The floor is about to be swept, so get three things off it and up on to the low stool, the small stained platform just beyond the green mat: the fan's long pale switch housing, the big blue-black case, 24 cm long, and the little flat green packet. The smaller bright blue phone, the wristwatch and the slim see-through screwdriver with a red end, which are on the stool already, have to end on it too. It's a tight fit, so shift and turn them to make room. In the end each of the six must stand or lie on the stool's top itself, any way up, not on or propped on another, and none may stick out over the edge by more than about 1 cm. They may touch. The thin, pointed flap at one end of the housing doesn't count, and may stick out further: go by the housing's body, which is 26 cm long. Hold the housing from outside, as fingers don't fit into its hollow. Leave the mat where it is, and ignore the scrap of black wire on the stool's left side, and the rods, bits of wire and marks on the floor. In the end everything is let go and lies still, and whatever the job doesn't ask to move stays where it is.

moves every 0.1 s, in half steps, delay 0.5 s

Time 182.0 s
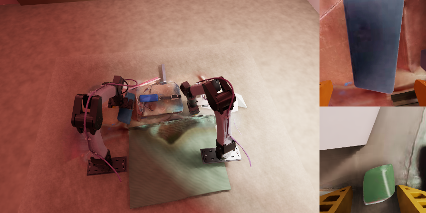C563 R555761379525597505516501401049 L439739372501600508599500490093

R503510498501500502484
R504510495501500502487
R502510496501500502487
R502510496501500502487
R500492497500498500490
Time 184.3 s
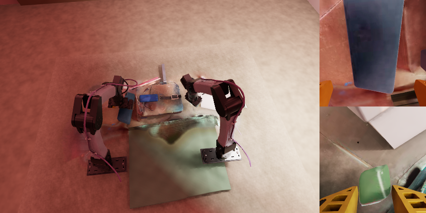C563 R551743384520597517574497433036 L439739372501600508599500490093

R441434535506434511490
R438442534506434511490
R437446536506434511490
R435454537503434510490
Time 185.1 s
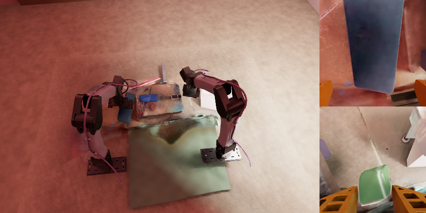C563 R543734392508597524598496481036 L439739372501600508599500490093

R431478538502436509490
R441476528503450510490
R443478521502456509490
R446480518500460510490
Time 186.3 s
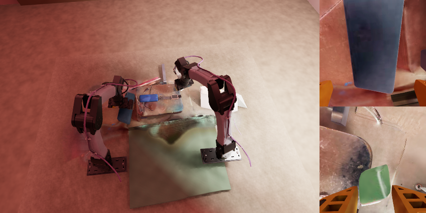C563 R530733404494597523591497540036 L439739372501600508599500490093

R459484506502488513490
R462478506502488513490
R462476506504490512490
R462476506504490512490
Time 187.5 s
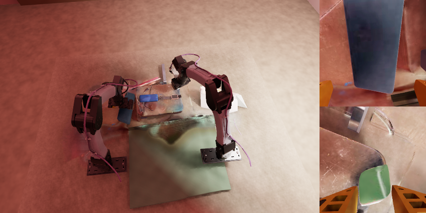C563 R524732406487597523587500549036 L439739372501600508599500490093

R503502498
R503502498
R503502498
R503502498
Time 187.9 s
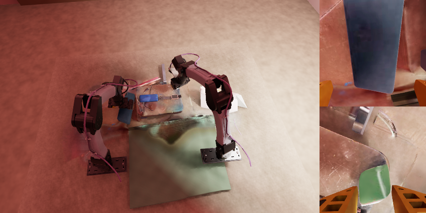C563 R524732406487597522587501550036 L439739372501600508599500490093

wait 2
R500496503
R500496503
R500494503
R500494503
R500496503
R500496503
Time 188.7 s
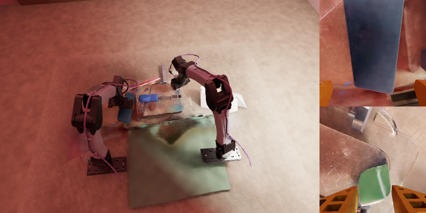C563 R524732406487597522587501550036 L439739372501600508599500490093

R500496503
R500496503 L501518502
R500496503 L502538503
R501496502 L501552502
R500496500 L503562500
R500496500 L502556503
R500496500 L503548508
R498496501 L504532509
R498502501500494500490 L503530508
R498510501500492500490 L504528505
R498512501500490500490 L504528502
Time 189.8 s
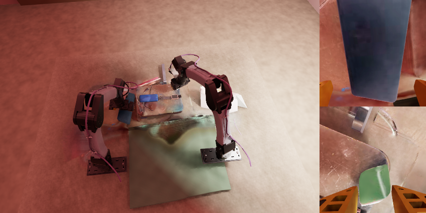C563 R524733406487597522587501550036 L439747371501600506599500490093

R500516503500490500490 L502528499
R500520500498490501490 L502528499
R500522500498492501490 L502526499
R500524500497494500490 L503526498
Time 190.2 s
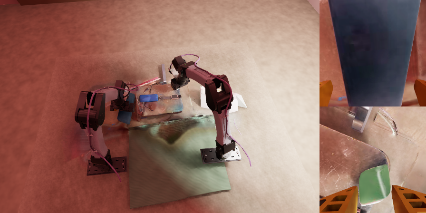C563 R524733406487597522586500551036 L439750372501600508599500490093

R500526500 L503526498
R500524500 L503522498
R502524499 L503518498
R500524497 L503514498
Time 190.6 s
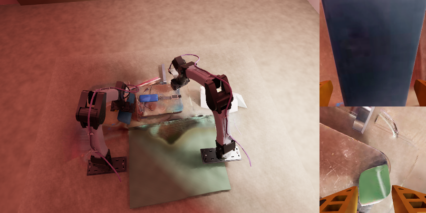C563 R524734406486596522584499554036 L439753372501600508599500490093

R500524497 L503512498
R502524496 L502512496
R502522496 L502510496
R501520494 L502506496
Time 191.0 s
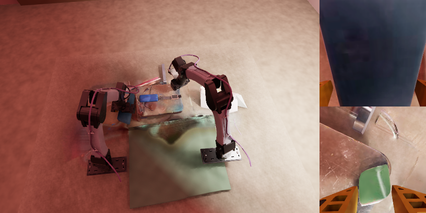C563 R524734406486596523584499554036 L439755372501600508599500490093

R499514496
R500506497
hold
hold
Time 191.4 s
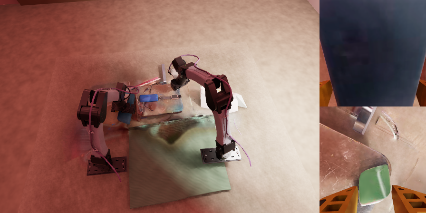C563 R523735406486596523583499555036 L439756372501600508599500490093

hold
R502502499
R503506500
R503506500
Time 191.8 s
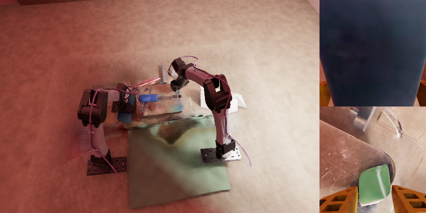C563 R523737406486597521583500556036 L439757372501600507599500490093

hold
R501502502501500502518 L500500500500502500467
R501502502501500502518 L500500500500502500467
R501500502501500502513 L500500500500502500478
R501496504 L500500500500502500481
R501496504 L500500500500502500482
R502496503 L500500500500502500482
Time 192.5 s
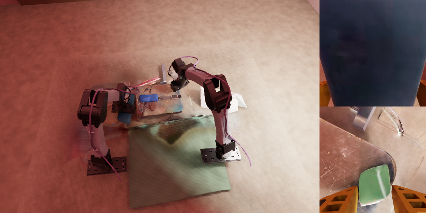C563 R523737405486597521583500556039 L439757372501600507599500490083

R502476503 L500478500
R504456502 L500458500
R508436501500502500500 L498424501
R512414503 L500390503
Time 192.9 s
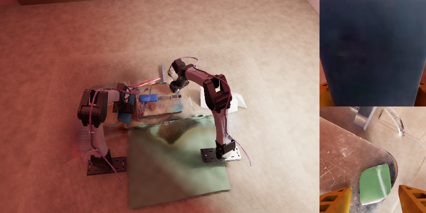C563 R523738405485597521583501556053 L439757372501600507599500490079

R522410506503514500500 L500364503
R532412503504524499500 L503346518509500498490
R534418499504530499500 L504348532516500498490
R538426501505538496500 L507348535519510495490
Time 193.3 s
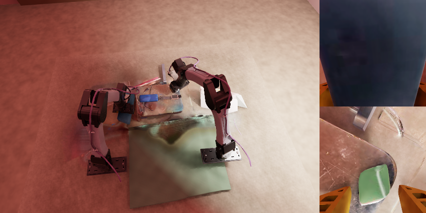C563 R524737405486597520583501556053 L439756372501600507599500490079

R544432502505544496500 L507350525516520498490
R545440503505542494500 L506362518513522498490
R552442506507548492540 L515362516513532498490
R558446504507552492540 L524362515515542496490
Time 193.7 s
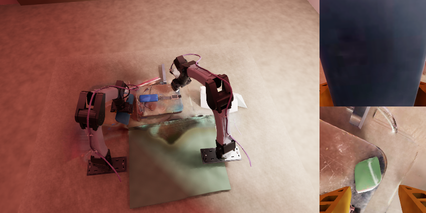C563 R527732405487597519586502551053 L439745369500600501599500490079

R561448501506558491522 L544370512516550495490
R563452497503560490500 L559380508516554495490
R564458494502562489500 L572396506517556492490
R562460493502562489500 L576408505517558492490
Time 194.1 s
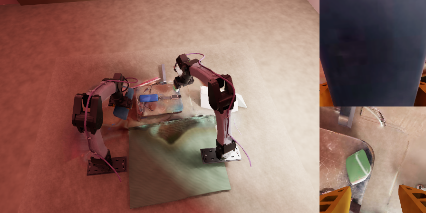C563 R532730405492598519595502533081 L439731371500600500598500479079

R561458494503562490500 L576420508516556491490
R560458497503562490500 L576428510516556491490
R560458497503564490500 L577436512514556489490
R559458498502564489500 L578444511513556490490
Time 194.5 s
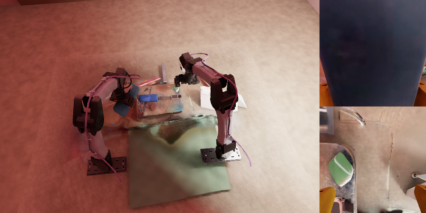C563 R538729406498598519599500511092 L446724370500600500591500458079

R557458499502562489500 L580454510508558491490
R556462498500562490500 L582460508508558491490
R558472494497562490500 L584460509507558490490
R558480491494562489500 L584458509507556490490
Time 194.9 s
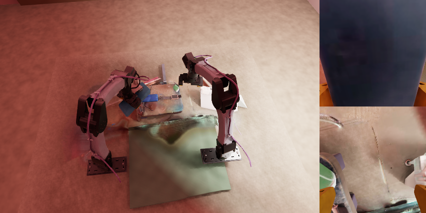C563 R546729405504599516599498484092 L457719369501600502576500435079

R558486491492562489500 L589458508507556490490
R557490489490562487500 L593460507506556488490
R558492486489562488500 L590468502506554488490
R558490484489562488500 L586472500504548489490
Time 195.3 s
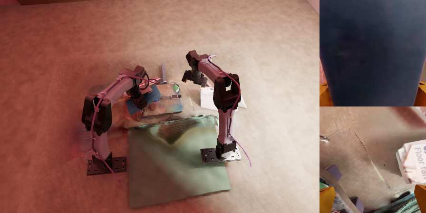C563 R552725406508599514590498457092 L468719369502600501554500416079

R557488482489560488500 L570480500504540489490
R558488481489560488500 L560484502503532488490
R555490481487560490500 L542486506505520486490
R556490478487560492500 L534486512506512485490
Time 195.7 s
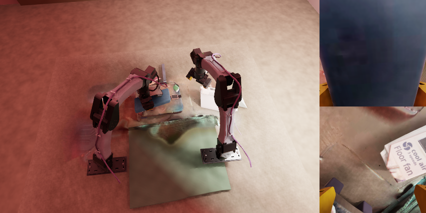C563 R558725407511599508575497434092 L481720369502600501530500404079

R554490479487560492500 L529484515508508484490
R553490475486560495500 L526486515508506484490
R550490477485560496500 L524486509506504485490
R548492474486560498500 L522484506503504488490
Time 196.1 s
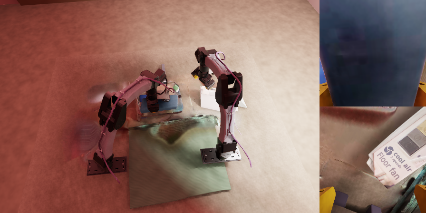C563 R565725407513599502554495416092 L488725367501600498513497401079

R548492474484560499500 L521480504503504488490
R548492471484558499500 L519476505503504488490
R547490472486554501500 L519474505505502486490
R541490471486548501500 L521474504503502488490
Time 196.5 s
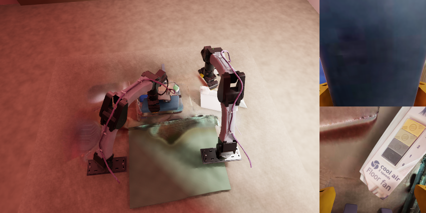C563 R574726407513599496529493405092 L489726368503600500511500401079

R531490471486538501500 L518474504504502489490
R523490475487530500500 L514474505506502491490
R516490475487524500500 L512474506505502494490
R516490475486522498500 L509476508505500494490
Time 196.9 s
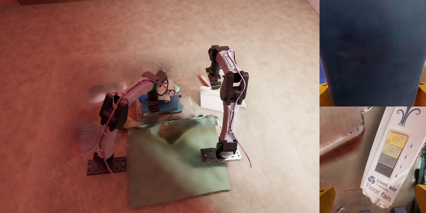C563 R582726407509599491502491400092 L489727368502600499511499401079

R515490476486518498500 L506476508506500495490
R516492475486518498500 L506478508506500495490
R518492474486518498500 L503480508505500496490
R515490476487516500500 L502480506
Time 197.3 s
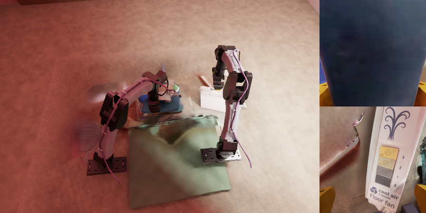C563 R587726407506599489487490401092 L490727367505600498510498401079

R510490477487512500500 L502482506
R505490476489508498500 L501488502
R502490476488506497500 L500494500
R501490474488506497500
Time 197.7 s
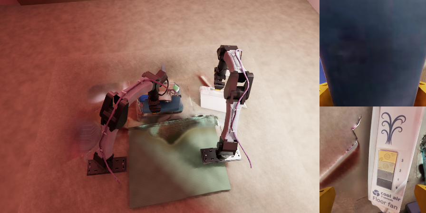C563 R589726406505599488480489403092 L491726368506600498510498401079

R501490474488504497500
R500490477489504498500
R500492483490502500500
R500496487492502499500
